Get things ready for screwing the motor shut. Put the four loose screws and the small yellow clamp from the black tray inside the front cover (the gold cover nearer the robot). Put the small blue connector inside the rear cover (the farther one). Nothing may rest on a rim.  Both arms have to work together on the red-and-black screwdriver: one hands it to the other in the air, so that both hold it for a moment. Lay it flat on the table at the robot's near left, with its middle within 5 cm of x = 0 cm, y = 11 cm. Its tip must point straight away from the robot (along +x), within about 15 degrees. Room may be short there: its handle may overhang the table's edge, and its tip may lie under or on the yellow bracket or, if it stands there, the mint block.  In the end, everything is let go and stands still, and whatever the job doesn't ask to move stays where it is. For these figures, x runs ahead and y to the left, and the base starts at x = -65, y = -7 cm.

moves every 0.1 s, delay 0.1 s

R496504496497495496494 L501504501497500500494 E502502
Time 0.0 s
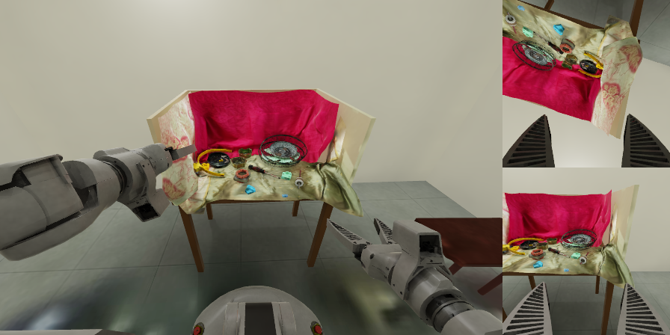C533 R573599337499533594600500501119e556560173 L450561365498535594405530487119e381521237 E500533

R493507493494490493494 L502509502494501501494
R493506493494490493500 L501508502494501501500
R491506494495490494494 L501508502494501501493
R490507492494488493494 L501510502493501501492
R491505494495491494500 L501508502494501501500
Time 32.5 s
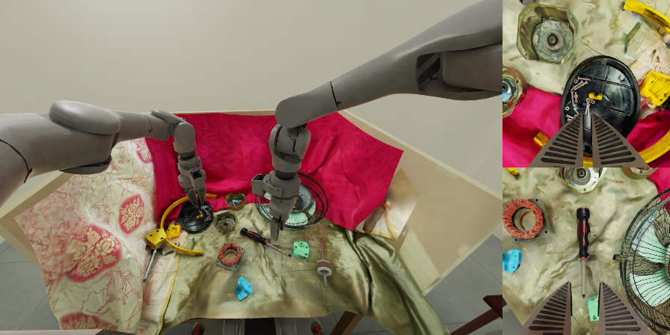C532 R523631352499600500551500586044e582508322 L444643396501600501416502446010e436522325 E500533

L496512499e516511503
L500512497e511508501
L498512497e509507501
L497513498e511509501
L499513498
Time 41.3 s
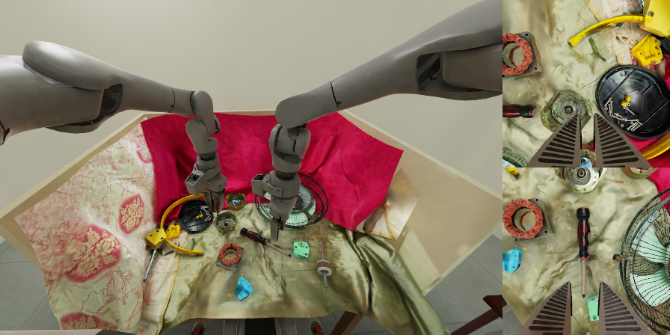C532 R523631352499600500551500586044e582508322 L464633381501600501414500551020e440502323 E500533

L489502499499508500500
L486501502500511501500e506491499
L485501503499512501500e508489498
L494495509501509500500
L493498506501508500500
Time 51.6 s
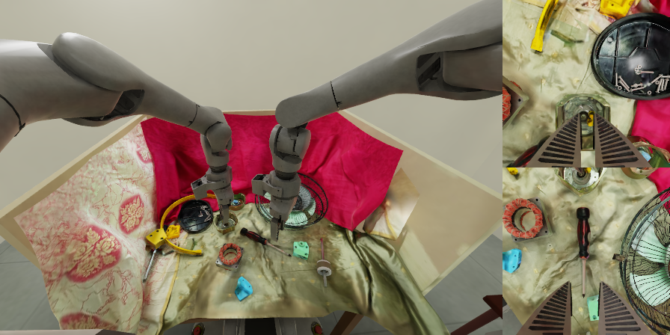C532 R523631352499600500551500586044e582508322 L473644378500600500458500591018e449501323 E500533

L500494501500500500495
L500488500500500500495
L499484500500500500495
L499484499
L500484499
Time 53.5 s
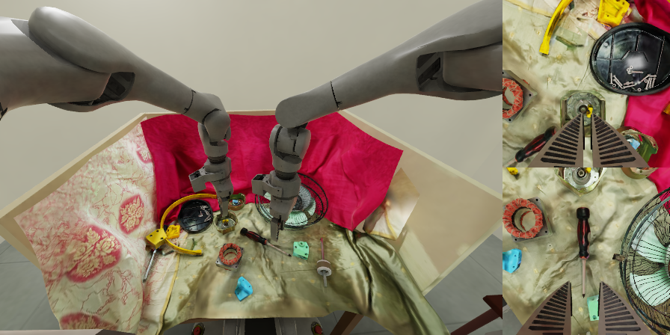C532 R523631352499600500551500586044e582508322 L473635379502600501456500590010e445495321 E500533

L490504512506487492500e471498497
L486502515507482491500e464497494
L482499517508478491500e461497492
L477498517508476491500e459497489
L472498514507475492500e460498487
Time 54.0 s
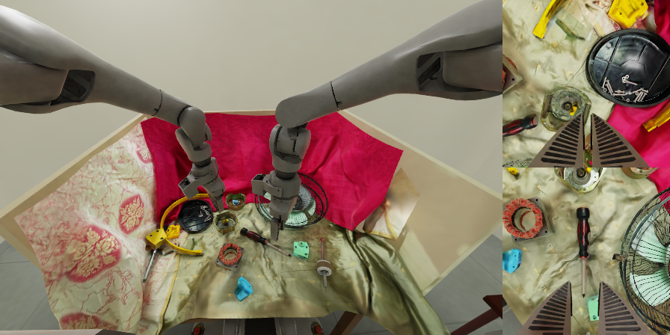C532 R523631352499600500551500586044e582508322 L466636385513598516429498571010e431494318 E500533

L470497511506475494500e463500486
L471498506505478496500e468500487
L475499502503482497500e475501489
L484499501501489498500e485501493
L493500501501495499500e493501497
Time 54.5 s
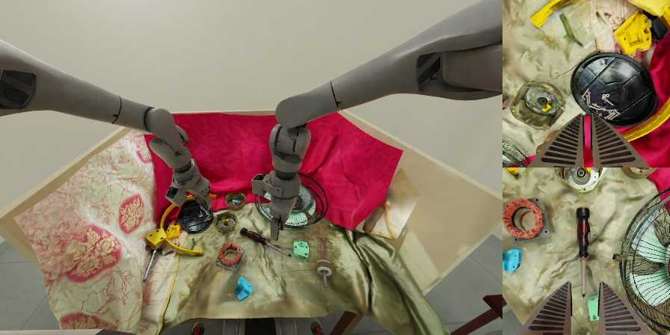C532 R523631352499600500551500586044e582508322 L454635388513596526410500544010e417494313 E500533

L498500501
hold
hold
hold
hold
L499507500
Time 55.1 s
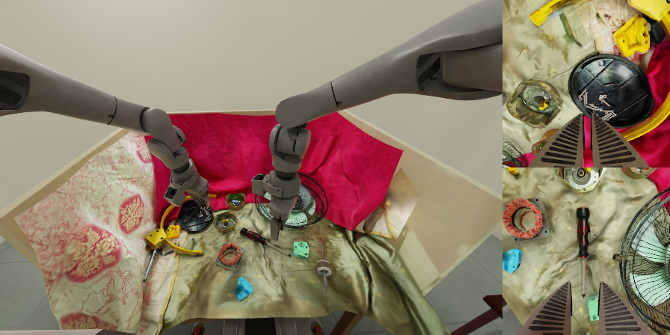C532 R523631352499600500551500586044e582508322 L454635388512595527409500542010e416495313 E500533

L499513500
L499517499
L498517501500499500500
L498512501
L498512500
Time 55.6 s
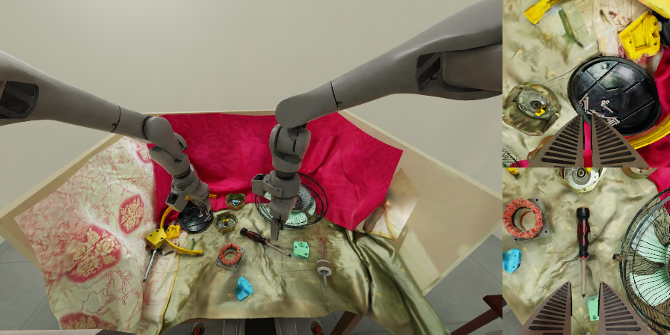C532 R523631352499600500551500586044e582508322 L454641388513595527409501541010e417498314 E500533

L499514501
L498513501
L498510501
L498509501
L499509501
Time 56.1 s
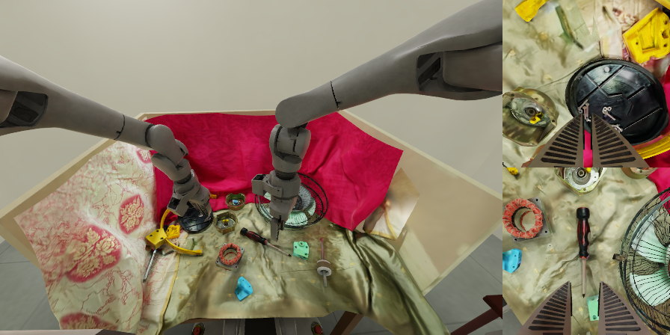C532 R523631352499600500551500586044e582508322 L454646388513595527409501541010e417501316 E500533

L499509501
L498509501
L498509501
L499506501
L499503501
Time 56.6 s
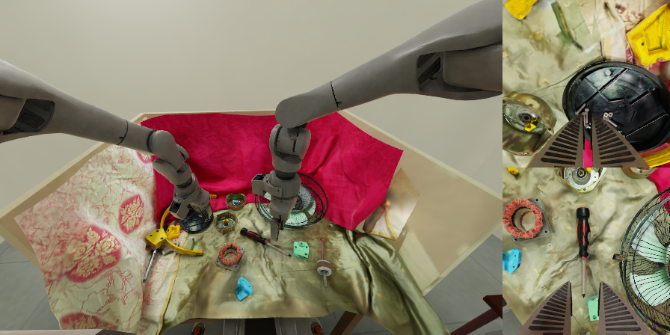C532 R523631352499600500551500586044e582508322 L454650388513595527409501541010e418503317 E500533

L499502502500500501495
L499502501500500501495
L499501500500500500496
hold
hold
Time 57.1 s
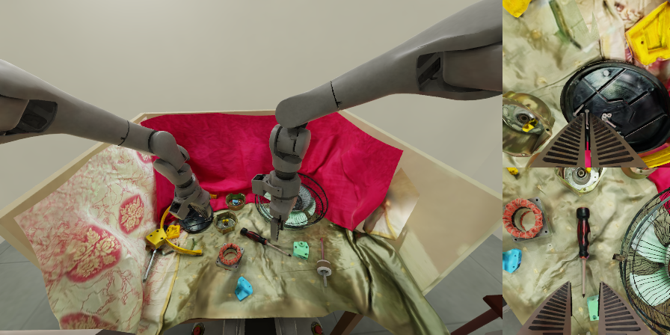C532 R523631352499600500551500586044e582508322 L453650388512595527409500540004e418503317 E500533

L501501499500500500505
L501495500
L500489500
L500485500
L499484499
L500484499
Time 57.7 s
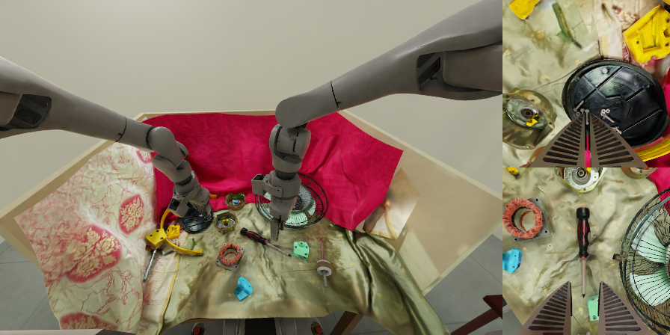C532 R523631352499600500551500586044e582508322 L453645388512595527409500541004e417500316 E500533

L500484500
L500483500
L500483500
L500483500
L500485500
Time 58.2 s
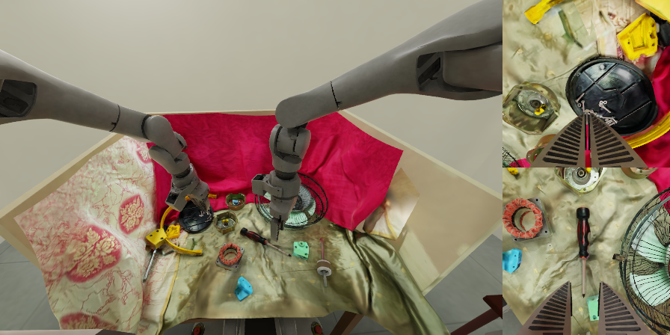C532 R523631352499600500551500586044e582508322 L453638388512595527409500541004e416496314 E500533

L500490500
L500496500
hold
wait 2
L504499499499503501500e504499502
L515499498498510502500e514497507
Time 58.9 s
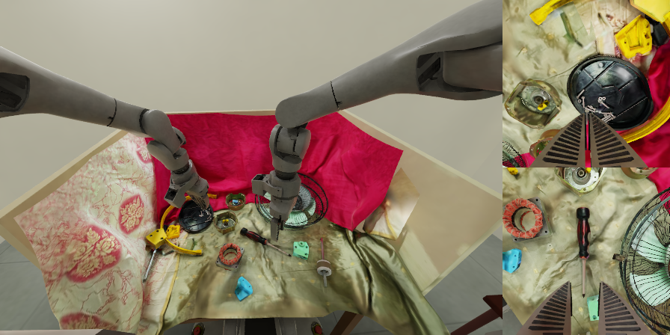C532 R523631352499600500551500586044e582508322 L454636388513596527409500542004e419494314 E500533

L527500496497519503500e527496512
L536502490496525505500e539495515
L537503484494529508500e547496515
L533503479492530510500e552498513
L527501477491527511500e552500510
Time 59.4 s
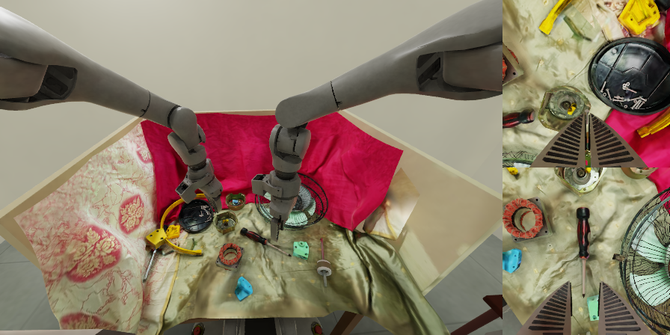C532 R523631352499600500551500586044e582508322 L470636381512599512435499576004e434493319 E500533

L520500478491523511500e548501507
L513499482493517510500e539502504
L507499489496510507500e525502501
L503500496499504503500e511501501
hold
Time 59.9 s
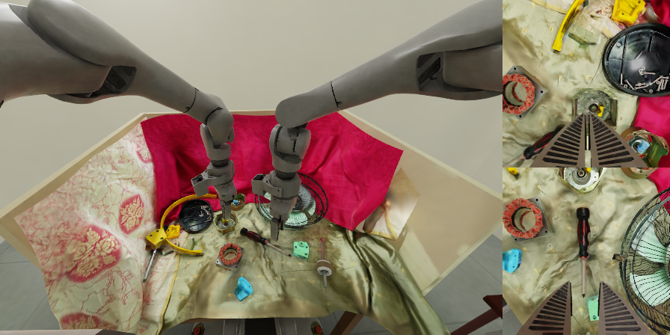C532 R523631352499600500551500586044e582508322 L477636373501600500456500590004e450493321 E500533

hold
hold
hold
L500506501
L500511501
L500514501
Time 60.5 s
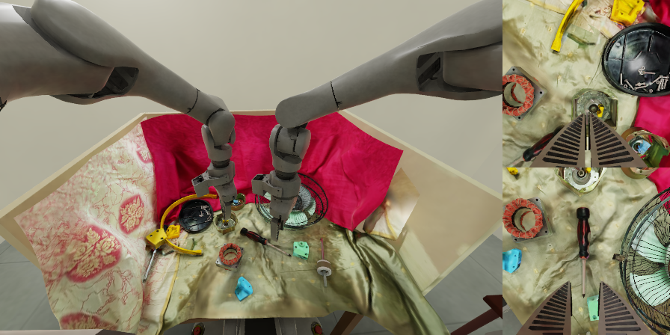C532 R523631352499600500551500586044e582508322 L477638373500600500456500590004e451494321 E500533

L500512501
L500511501
L500511502
L500510502
L500506502
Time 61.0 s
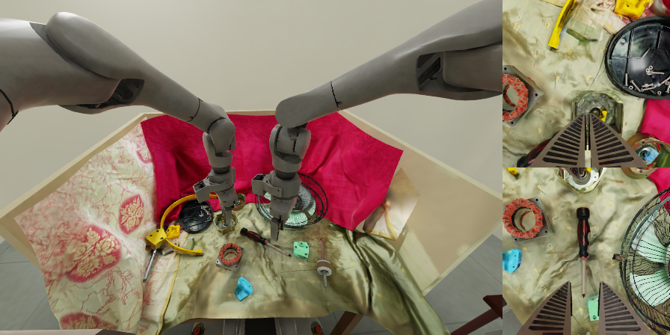C532 R523631352499600500551500586044e582508322 L477643373501600500456500590004e451497322 E500533

L499503503
L499502503500501500514
L499501503500501500507
L500501502
L499500502
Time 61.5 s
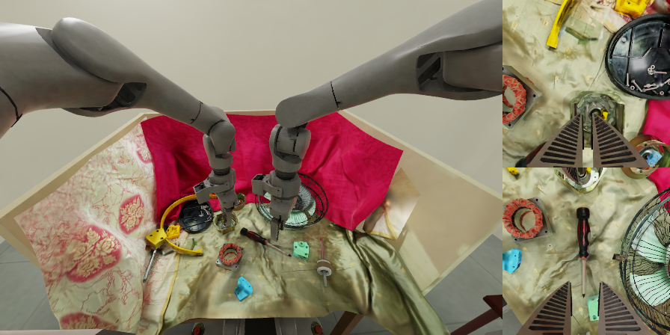C532 R523631352499600500551500586044e582508322 L477644373501600499456501590011e452498323 E500533

L499500502
hold
hold
L500494500
L500488500
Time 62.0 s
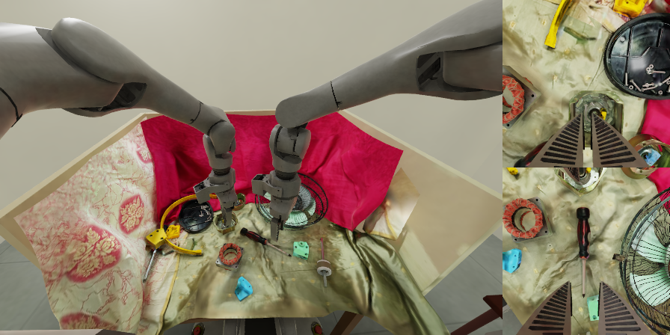C532 R523631352499600500551500586044e582508322 L477643374501600500456500590011e451497322 E500533

L500485500
L499484498
L500484498
L500490498
L501496498
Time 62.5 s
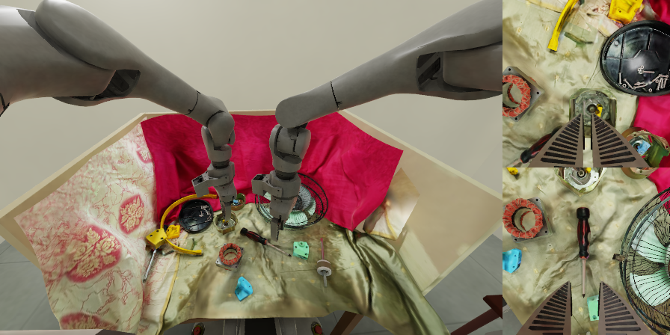C532 R523631352499600500551500586044e582508322 L476637375501600501457500590011e451494321 E500533

L501499497
L501499497
L501499497
L501499497
L501500497
L501500498
hold
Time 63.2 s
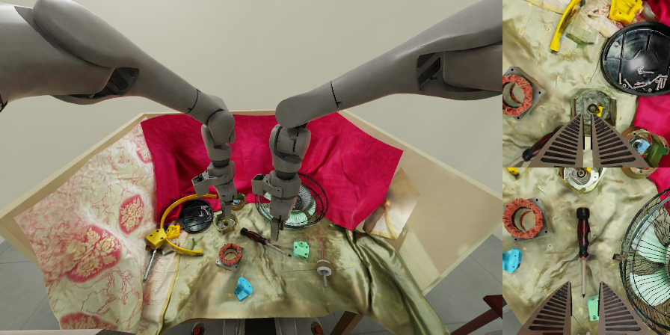C532 R523631352499600500551500586044e582508322 L477636374501600500457500590011e449493321 E500533

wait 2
L486500508501499500500e494500500
L452500522e480502501
L422500529e468503500
L431499521500500500500e471503499
L468498511e485501499
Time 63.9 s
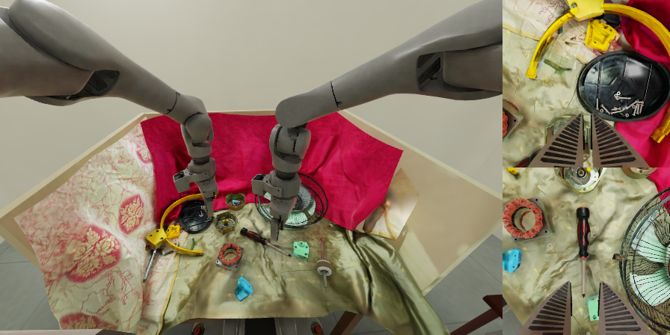C532 R523631352499600500551500586044e582508322 L453636380500600499456501590011e444494321 E500533

L493500505
L499501503
L498501503
L498501503
L499501502
L499501501
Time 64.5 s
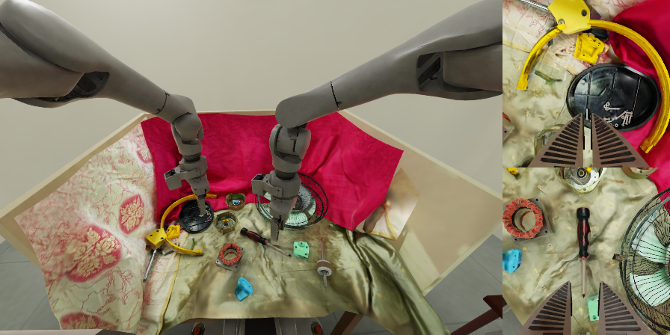C532 R523631352499600500551500586044e582508322 L452636381500600499456501590011e441495321 E500533

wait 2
L499506500
L499512500
L500516499
L500516499
L501515498
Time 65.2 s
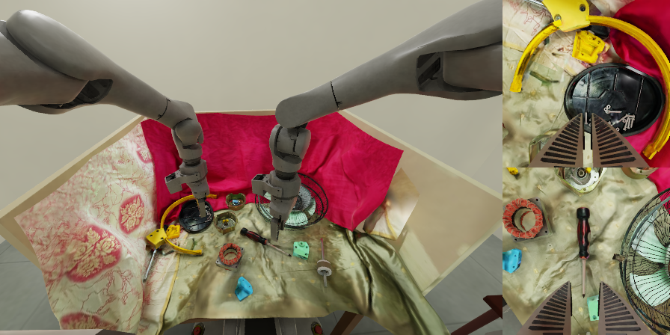C532 R523631352499600500551500586044e582508322 L451642381500600500456500590011e441498322 E500533

L502515498
L502513499
L503512499
L503511500
L503511500
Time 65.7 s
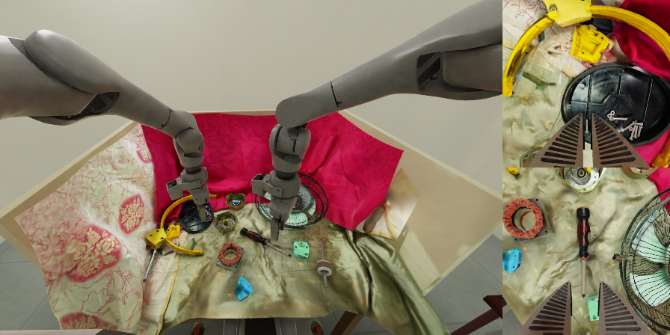C532 R523631352499600500551500586044e582508322 L451648381500600500456500590011e441502323 E500533

L503511500
L503507500
L502503500
L502502500500500499495
L502502500500500499495
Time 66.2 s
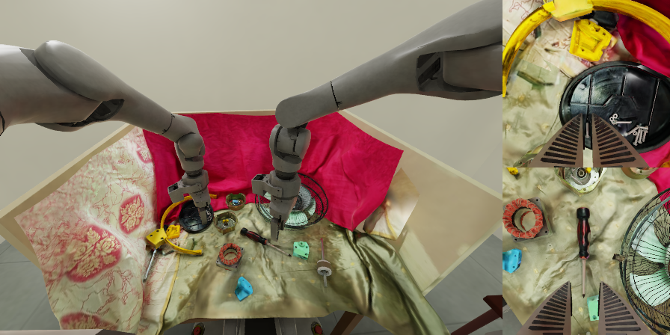C532 R523631352499600500551500586044e582508322 L451650381500600500456500590005e442504324 E500533

L502499499500500500495
L502498499
L502499499
L501499499
L501493499500500500505
